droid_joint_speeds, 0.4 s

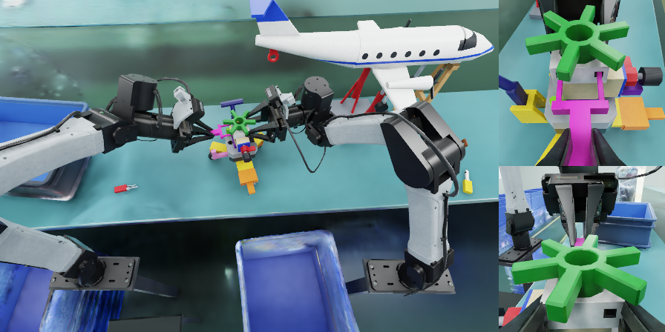R joints 33 126 76 48 -72 -1, 338 8 180, -26 97 -1, 97 26 0, 48. L joints -29 88 60 -12 38 28, 310 109 186, 23 -83 -50, -97 -26 0, 14. Camera -85 -3 714, 49 1 -87, 1 -100 -1

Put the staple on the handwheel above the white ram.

[0.00, 0.00, 0.00, 0.00, 0.00, 0.00, 0.63, -0.08, 0.09, 0.08, 0.04, -0.06, -0.06, 0.89]
